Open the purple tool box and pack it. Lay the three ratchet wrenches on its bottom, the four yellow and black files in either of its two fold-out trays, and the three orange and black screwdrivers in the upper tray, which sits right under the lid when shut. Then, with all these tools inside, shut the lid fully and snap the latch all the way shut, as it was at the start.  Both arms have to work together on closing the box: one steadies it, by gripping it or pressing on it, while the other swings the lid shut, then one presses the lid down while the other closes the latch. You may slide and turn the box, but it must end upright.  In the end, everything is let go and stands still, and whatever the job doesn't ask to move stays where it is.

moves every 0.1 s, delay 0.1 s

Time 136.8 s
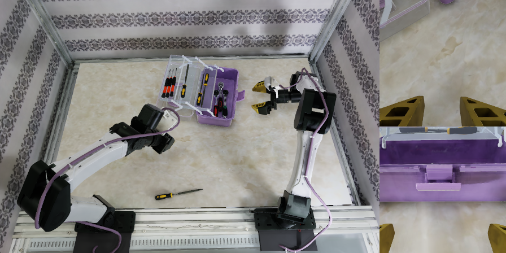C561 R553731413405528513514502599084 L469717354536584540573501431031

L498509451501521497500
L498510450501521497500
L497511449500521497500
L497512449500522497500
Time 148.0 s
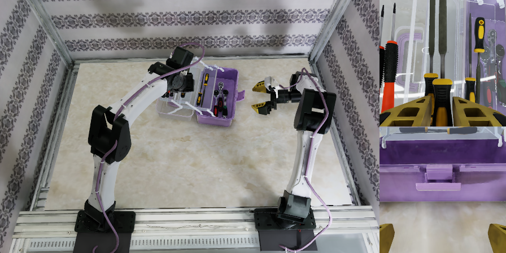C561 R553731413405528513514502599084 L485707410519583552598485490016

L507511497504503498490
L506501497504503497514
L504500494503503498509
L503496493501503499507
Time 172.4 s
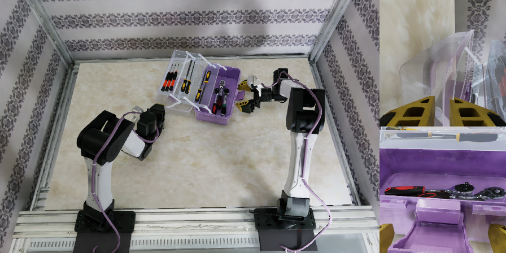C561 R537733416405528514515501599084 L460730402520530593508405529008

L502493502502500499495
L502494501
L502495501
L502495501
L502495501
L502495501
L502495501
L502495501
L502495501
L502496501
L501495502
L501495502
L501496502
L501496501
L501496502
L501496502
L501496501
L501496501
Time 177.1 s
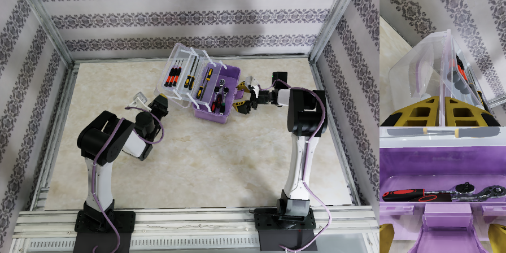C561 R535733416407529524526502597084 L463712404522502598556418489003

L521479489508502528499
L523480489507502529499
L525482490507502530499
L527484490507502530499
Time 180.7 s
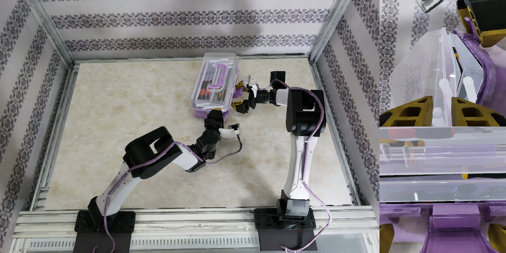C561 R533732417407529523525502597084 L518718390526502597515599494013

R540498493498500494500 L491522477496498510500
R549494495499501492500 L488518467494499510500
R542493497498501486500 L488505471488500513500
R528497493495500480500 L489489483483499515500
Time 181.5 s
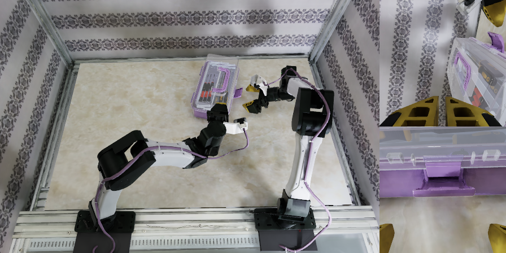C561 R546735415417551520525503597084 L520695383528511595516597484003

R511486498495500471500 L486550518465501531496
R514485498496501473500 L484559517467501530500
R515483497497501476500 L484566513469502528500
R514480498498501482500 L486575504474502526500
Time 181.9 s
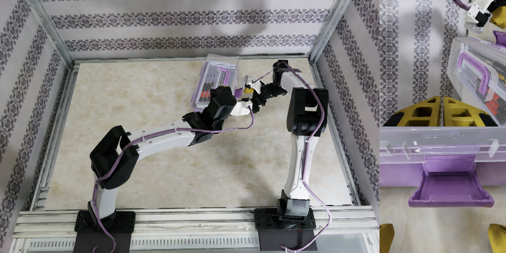C561 R545737415431571514524504597084 L521686392528531591507594466000

R514477500500501488500 L486580495478502524500
R513477500501501492500 L485575491482501521500
R511477501502501494500 L487565492485500518500
R510478501502501495460 L488561499485499517500
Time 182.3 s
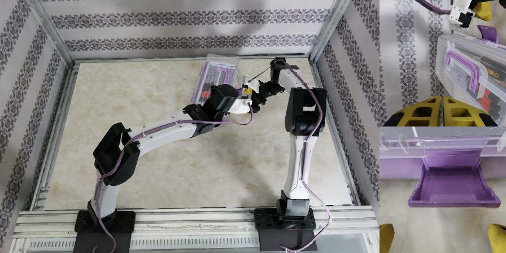C561 R546737414438577512524505597084 L521690393528542587499590457000

R510477502503501496460 L489559504484499517500
R508478502504501497460 L489553507484499516500
R505481502503501498460 L488542506486499514500
R503487502503500499465 L488536505488500513500
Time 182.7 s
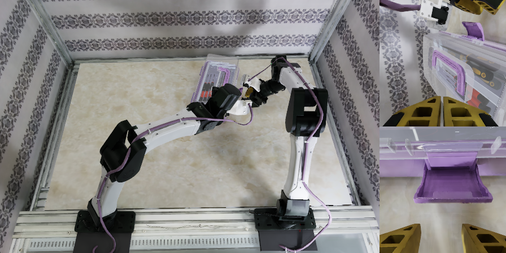C561 R547734414440579513525503597025 L521697395525550583494587450000

R502496501501500499487 L489537503488500513500
R501503499 L490541503487500513500
R501504499 L489543502487500514500
R501503499 L488542499488500513500
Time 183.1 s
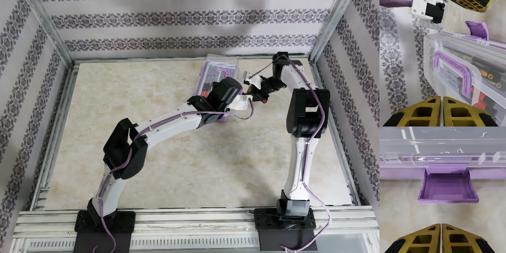C561 R547731415441579514525501597000 L522696398525552582493585448000

R500503499 L487541496489500513500
R500503499 L487539495490500512500
R500503499 L488537496491499511500
R500503499 L488536496492499511500
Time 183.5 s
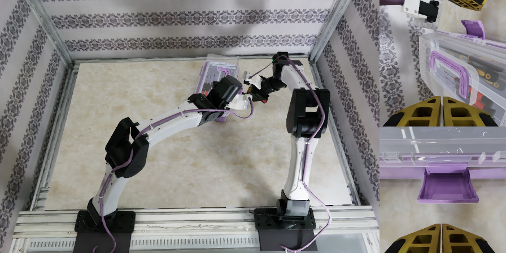C561 R547731415441579514525501597000 L521698399524555580491583445000

R500503499 L489533496492499510500
R500503499 L490524496494499508500
R500503499 L493512497496500505500
R500503499 L496504498
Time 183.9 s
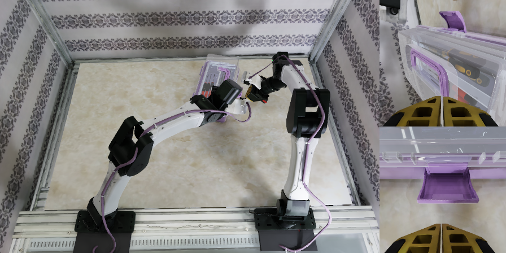C561 R547731415441579514525501597000 L519706398519562576485579440000

R500502500 L498500499
hold
hold
hold
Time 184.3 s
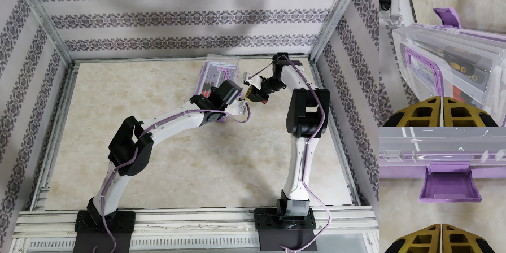C561 R547731415441580514525501597000 L518707398518563575484577439000

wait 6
R495502506 L500503500
R490502511 L500509500
R490502511 L500514500
R493503509 L501518500
R493508503 L502515501
R494510502497501501500 L504512502502500498500
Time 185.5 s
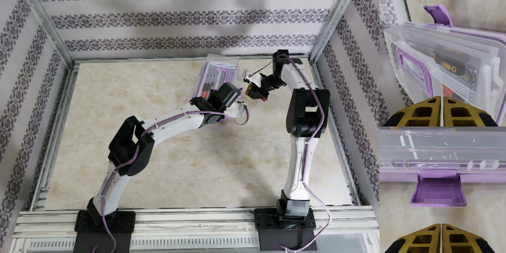C561 R547729417441579516524498597000 L517711397517565574483576438000

R488509503497501501500 L504511503502500498500
R482509505497501501500 L503513502
R478503506 L502513501
R479496508 L501512501
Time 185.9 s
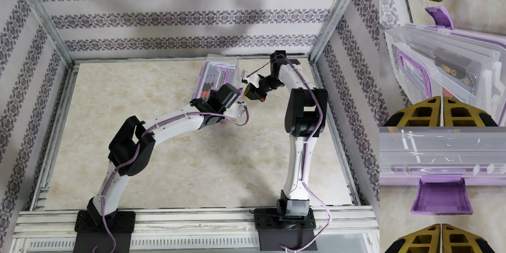C561 R544731417441579514524501597000 L518711398519563576485578439000

R482491508 L501512500
R484489508 L500512500
R485491506 L500512500
R483490504 L500512500
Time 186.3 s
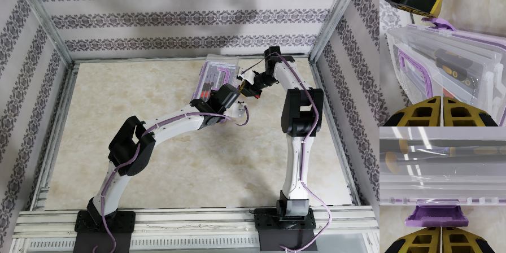C561 R540728419441579516525499597000 L519711398519562576485578440000

R481491503 L499512499
R479490502498499502500 L499512498
R481493501497499502500 L498512498
R485499498496500502500 L498512498
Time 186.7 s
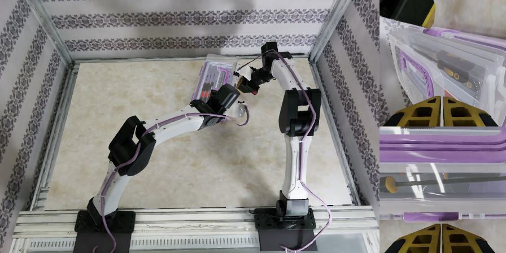C561 R537724421442580518525496597000 L519711398520561577486579441000

R490504496495500502500 L498511498
R491507495494500502500 L498511498
R492507495495500502500 L498511498
R492508495495500502500 L498510498
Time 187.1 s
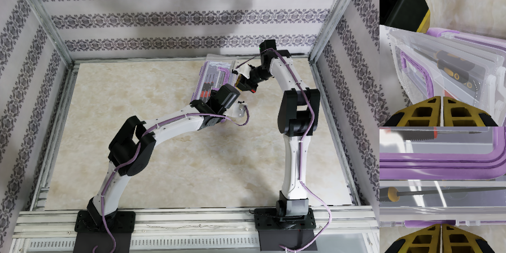C561 R536722422442579518525496597000 L519711398520561577486579441000

R503506492495500502514 L498498498
R514504489495500502506 L498487498
R523499486495500502516 L496477493
R528494483495499502510 L494467489
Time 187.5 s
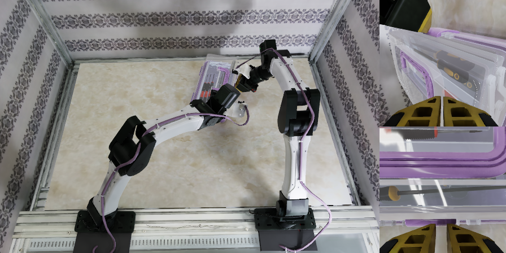C561 R537723422442580518525497597009 L519711398519562576486579440000

R529486483496499502540 L491463482
R523481484497498502532 L489459478
R514475485498498503517 L487456476
R505474490500497503500 L490457479502499497500
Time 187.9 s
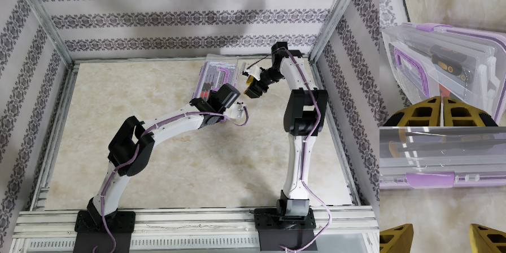C561 R547723418443581514526501596049 L516711395516566573481575437000

R500476493501498503500 L493454481504499495540
R498479494501498503500 L494451484505499494540
R498481495501499503500 L494454483504499494535
R498481496502499503500 L496451486505499493511
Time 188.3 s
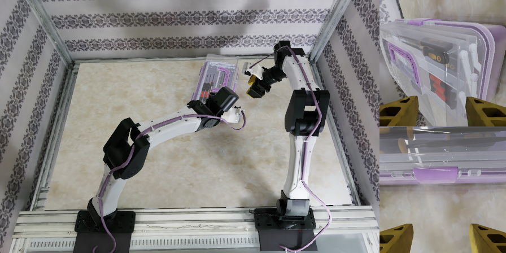C561 R548722418443581513525502597050 L513712391514568572478573435045

R498481497502499503500 L498445488506499492506
R499482497502499503500 L498440488508499490500
R500484498503499502500 L498439488508498490500
R500488499 L499442490508498490500
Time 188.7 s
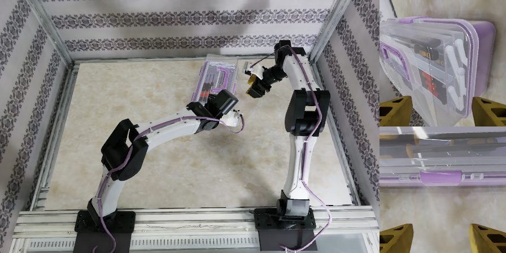C561 R547719417441580513524503597050 L512712388514569571477572434050

R500494500 L501444494508498490500
L500448496507498491500
R500505500 L500449497507498491500
R500505500 L500448497507498491500
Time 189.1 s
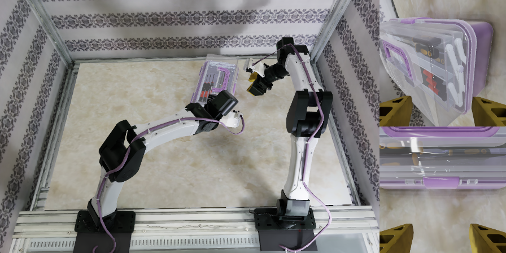C561 R547716417441579515524500597050 L512711387514569571478572434050

R500505500 L500448497508498491500
R500505500 L501450497507498491500
R500505500 L502457498506499492500
R500505500 L502470500505499494500
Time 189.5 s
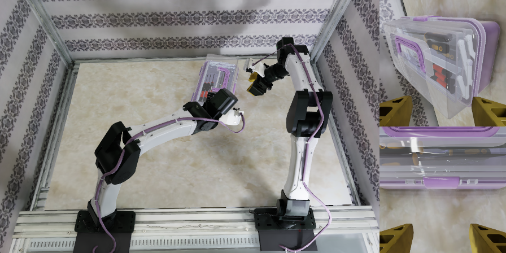C561 R547716417441579514524500597050 L512704386516566574481575437050

R500505500 L502483502503500497500
R500505500 L501493502
R500505500 L502497501
R500505500 L502498501
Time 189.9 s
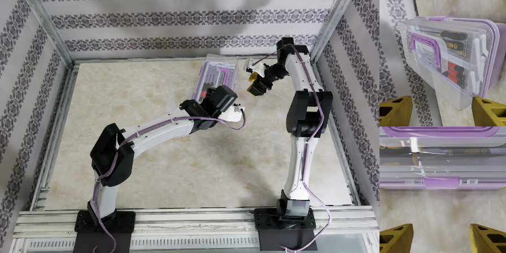C561 R547716417441579514524500597050 L512698386517563576484578439050

R500505500 L501498501
R500504500
R500504500
R500504500
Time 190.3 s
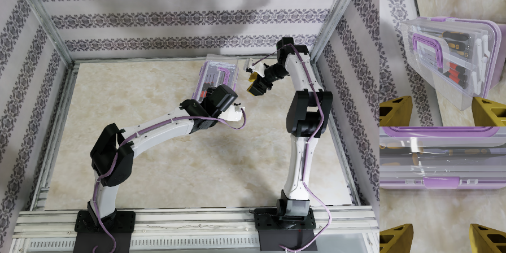C561 R547716417441579514524500597050 L512697386518563576485578439050

R500504500
R501504500
R500504500
R500504500
R500504500
R500503501
R500502501
hold
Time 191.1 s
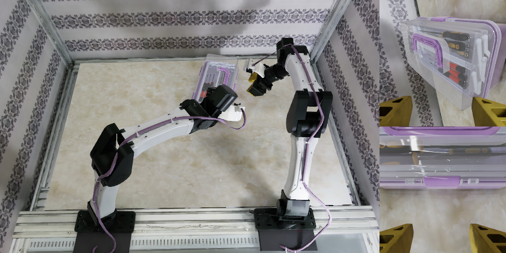C561 R547716417441579514524500597050 L512697386518563576484578439050

hold
hold
hold
hold
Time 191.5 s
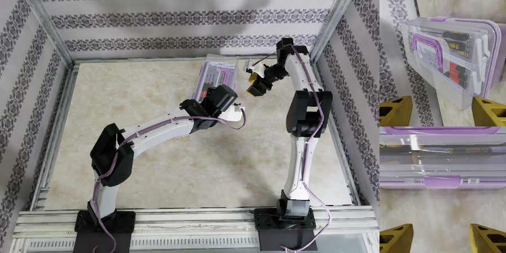C561 R547716417441579514524501597050 L512697386518563576484578439050

done
